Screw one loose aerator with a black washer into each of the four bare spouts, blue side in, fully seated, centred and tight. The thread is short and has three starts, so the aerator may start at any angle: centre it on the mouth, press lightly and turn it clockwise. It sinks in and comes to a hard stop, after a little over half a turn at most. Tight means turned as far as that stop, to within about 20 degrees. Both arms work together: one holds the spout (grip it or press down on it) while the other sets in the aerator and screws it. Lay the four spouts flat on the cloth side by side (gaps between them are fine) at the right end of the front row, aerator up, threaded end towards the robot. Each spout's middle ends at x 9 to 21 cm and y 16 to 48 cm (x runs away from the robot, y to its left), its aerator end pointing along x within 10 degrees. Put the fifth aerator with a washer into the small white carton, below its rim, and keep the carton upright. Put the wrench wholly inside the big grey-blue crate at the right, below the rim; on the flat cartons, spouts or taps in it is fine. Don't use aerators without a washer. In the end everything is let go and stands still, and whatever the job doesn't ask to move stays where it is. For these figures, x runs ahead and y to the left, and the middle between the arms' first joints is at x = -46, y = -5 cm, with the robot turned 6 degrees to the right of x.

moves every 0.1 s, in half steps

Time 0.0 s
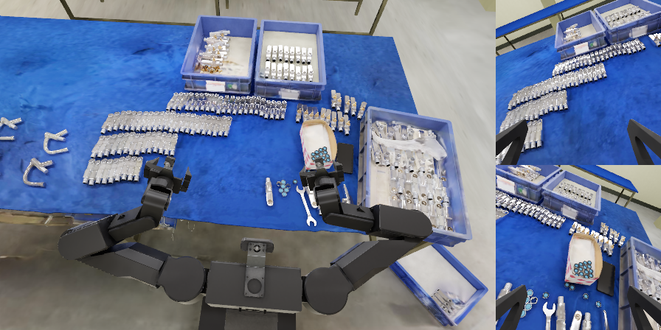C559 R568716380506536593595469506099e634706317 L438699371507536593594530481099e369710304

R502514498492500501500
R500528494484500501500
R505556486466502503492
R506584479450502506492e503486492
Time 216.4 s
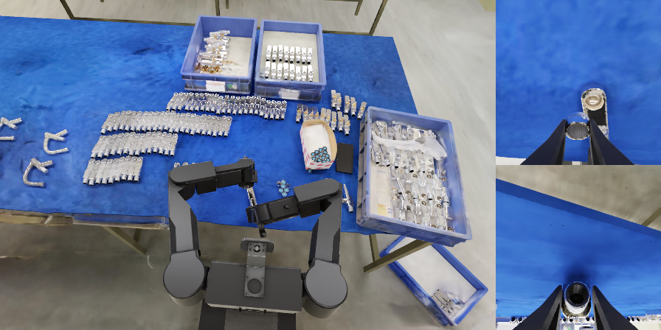C559 R511803369487586549403499476028e578728360 L501794394501600490600499503023e440722370

R496502494500498500486 L514504495
R496502494500498500486e490486505 L514496497
R496502494498498500493e488484505 L514496497
R498500498500498498493 L514496497
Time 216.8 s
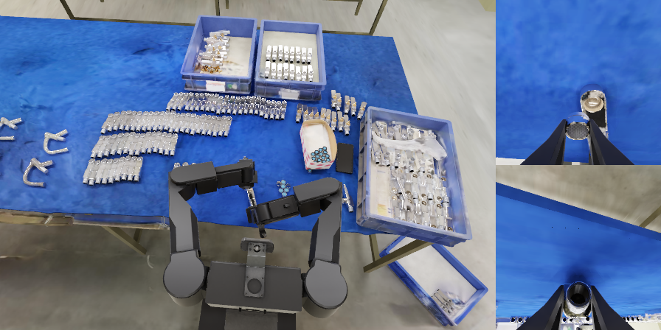C559 R511803368486586548403498476026e578727360 L501795394501599490600499503023e440723370

R498502500500498498493 L514498497
R496502498 L512498497
L512498497
R496502498 L512496495
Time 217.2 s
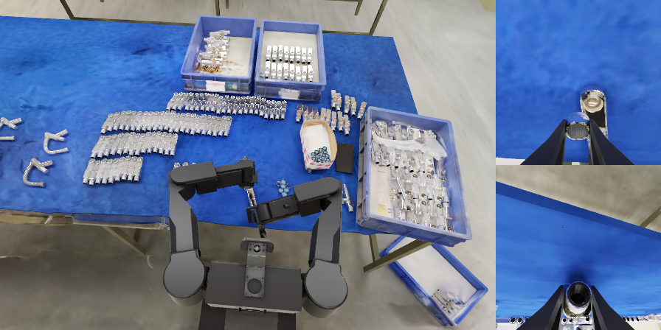C559 R511803368486587548403498475026e577727360 L501795394501599490600499503023e440723370

L512498497
R496502498 L512496497
R496502498 L512496497
R496502498 L512498497
L512496497
L512498497
L512498497
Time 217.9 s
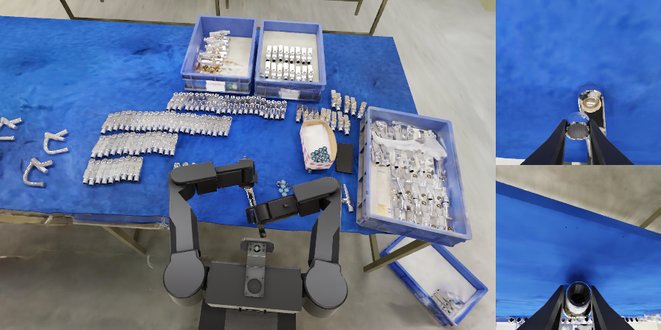C559 R510803368487587548403499475026e577726361 L501795394501599490600499503023e440723370

L512496495
L512496495
R502500500 L516498495
L518500495
L520500494
Re492476503 L518502495
Re492476503 L514502495
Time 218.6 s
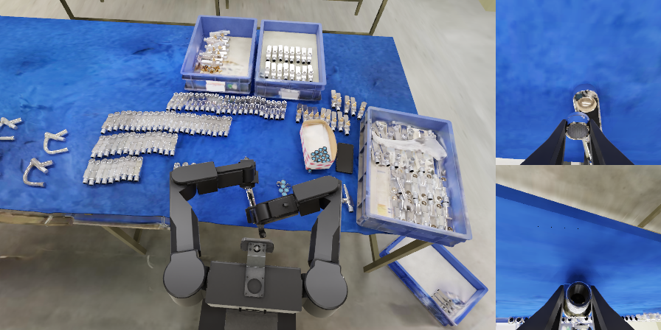C559 R510803368486587548403498475026e576725361 L502795393502599490600499503023e441723370

R504498504 L512502495
L512500495
L514500495
L510500497
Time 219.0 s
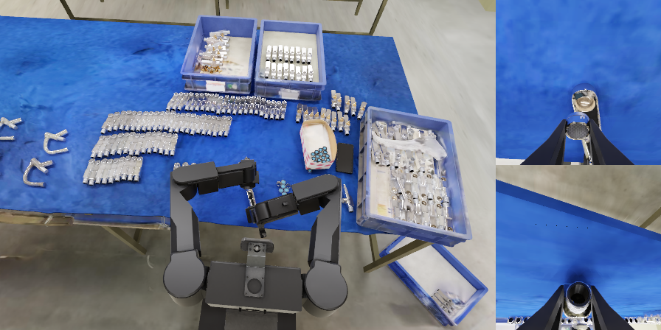C559 R510803368487587548403499474026e575723361 L503795393502599490600499503023e441723370

L508500497
L506500498
L508500495
L508500495
L508500495
L508500495
L508500495
L506500498
hold
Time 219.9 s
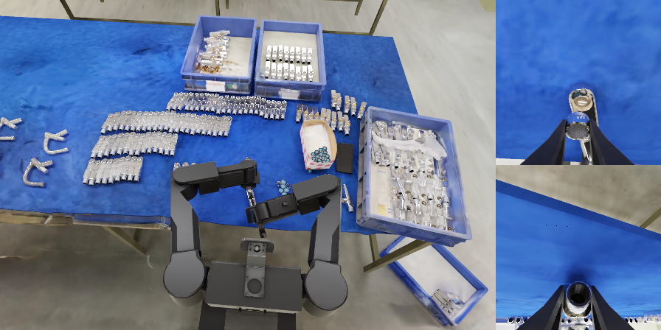C559 R510803368487587548403499474026e575723361 L504795393502599490600499502023e442723370

hold
hold
L506506500
L512510501
L510510501
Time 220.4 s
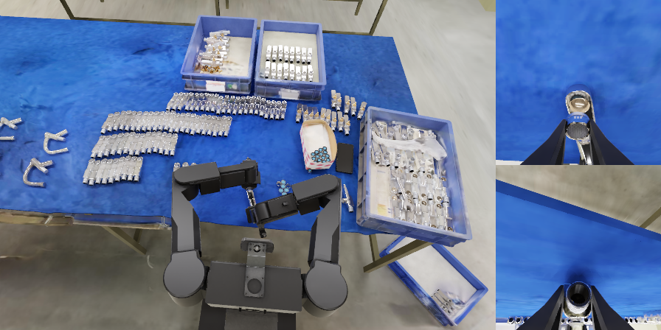C559 R510803368487587548403499474026e575723361 L505796393502599489600499502023e443724370

L504510502
L498510506
L498512504
L498512502
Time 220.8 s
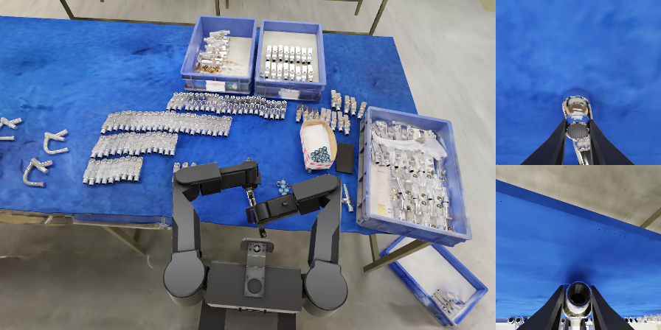C559 R510803368487587548403499474026e575723361 L505798393502599489600498503023e444726370

L500514500
L500516496
L500514494
L502508494
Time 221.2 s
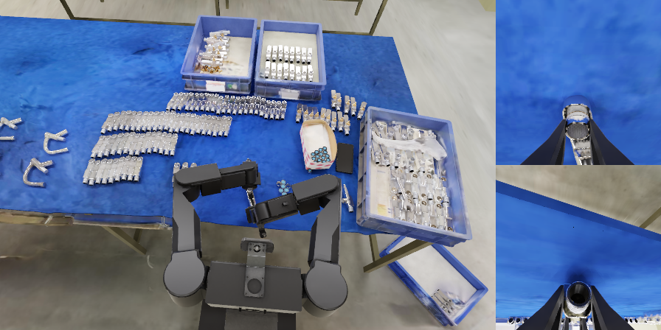C559 R510803368486587548403499474026e575723361 L505800394502600490600498503023e444727370

L502504494
L502504494
L502504494
L502504494
L502504494
L502504494
L502502496
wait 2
L500502498500506500506
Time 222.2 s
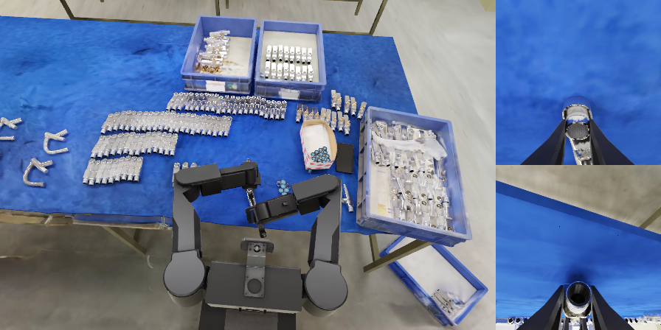C559 R510803368487587547403499474026e575723361 L505800394502599490600498503023e444727370

L500502498500512500500
L500502500500520498500
L496502500502528498500
L494502500502534498500
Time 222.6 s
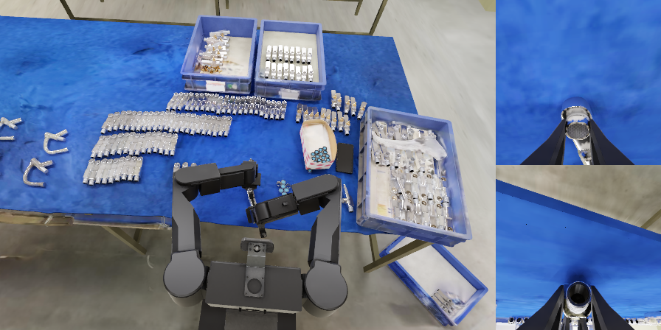C559 R511803368487587548403500474026e575723361 L506800394503599489599496488023e443725370

L496502498502540498500
L496502498504546498500
L496502496504552498500
L496502496504554496500
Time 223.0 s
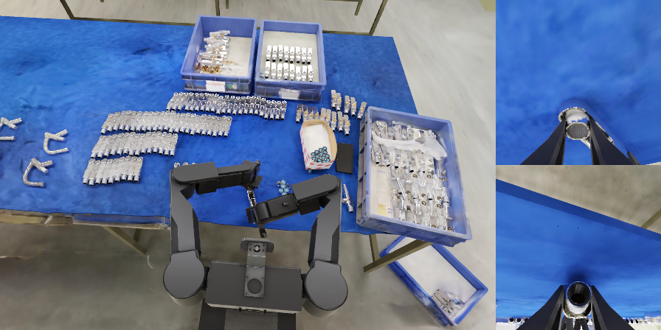C559 R511803368487587548403500475026e575723361 L506801394502599489589493455023e442722370

L494502496502554496500
L494502496502552496500
L494502498502552496500
L494502498502552496500
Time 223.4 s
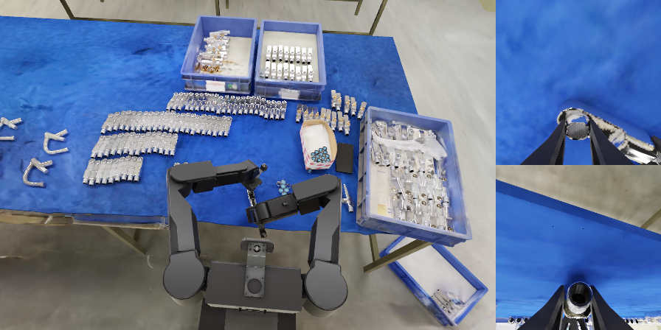C559 R511803368487587548403500475025e575723361 L506801394502600491564491424023e440719370

L494502498502550496500
L494502500502550496500
L494502498500552496500e510480501
L496502498500552496500e512482501
